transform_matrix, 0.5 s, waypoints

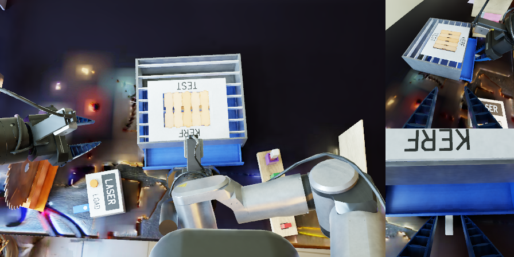R 316 3 28, 47 3 -88, 7 -100 0, 40. L 364 226 187, 28 -75 -60, -94 -34 0, 45. Camera 134 2 1142, 25 1 -97, 2 -100 0
right matrix: 0.882 0.072 0.466 0.316 0.066 -0.997 0.030 0.003 0.467 0.004 -0.884 0.028; gripper: 0.040
left matrix: 0.204 -0.939 0.276 0.364 -0.567 -0.343 -0.748 0.226 0.798 -0.004 -0.603 0.187; gripper: 0.045

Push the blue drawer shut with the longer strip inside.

right matrix: 0.864 0.072 0.498 0.338 0.061 -0.997 0.038 0.005 0.499 -0.003 -0.866 0.028
left matrix: 0.203 -0.939 0.276 0.364 -0.568 -0.343 -0.748 0.226 0.798 -0.005 -0.603 0.187; gripper: 0.046
